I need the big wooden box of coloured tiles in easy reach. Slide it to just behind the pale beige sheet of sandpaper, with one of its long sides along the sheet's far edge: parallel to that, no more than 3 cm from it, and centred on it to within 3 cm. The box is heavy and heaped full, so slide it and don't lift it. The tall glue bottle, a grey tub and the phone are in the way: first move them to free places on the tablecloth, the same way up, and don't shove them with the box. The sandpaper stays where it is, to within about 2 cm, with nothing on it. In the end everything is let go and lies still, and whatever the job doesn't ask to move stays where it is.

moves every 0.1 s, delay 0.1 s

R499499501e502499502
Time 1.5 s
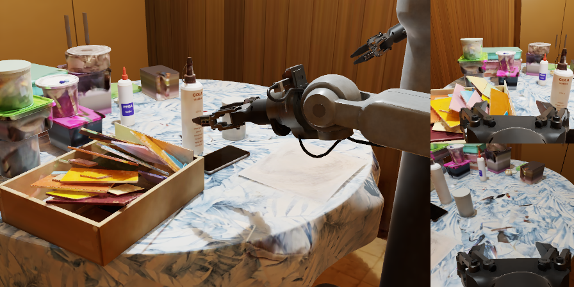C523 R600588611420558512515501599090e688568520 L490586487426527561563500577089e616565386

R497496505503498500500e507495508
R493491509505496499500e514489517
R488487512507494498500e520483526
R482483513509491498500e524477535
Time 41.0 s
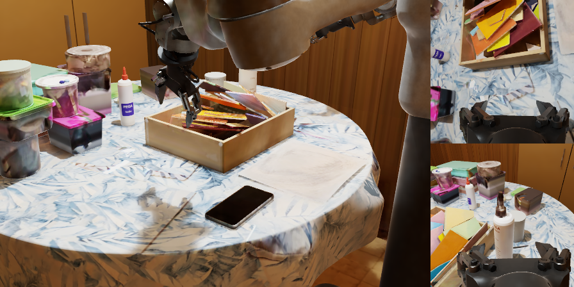C523 R555581629415550514516499599089e697509583 L473595504486587547570543442089e509522386

hold
hold
hold
hold
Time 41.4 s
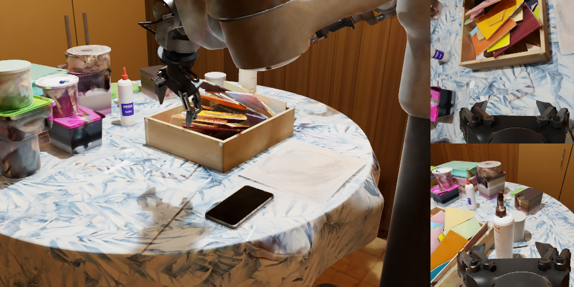C523 R555581629415550514516499599089e697509583 L473595504486587547570543442089e509522386

hold
hold
hold
hold
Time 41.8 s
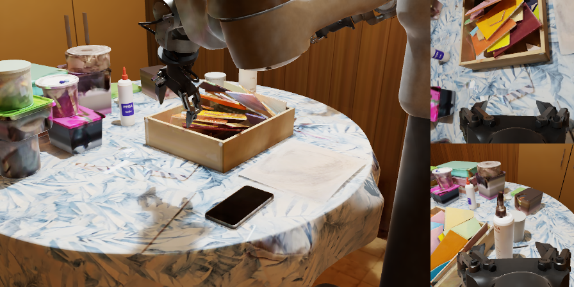C523 R555581629415550514516499599089e697509583 L473595504486587547570543442089e509522386

done
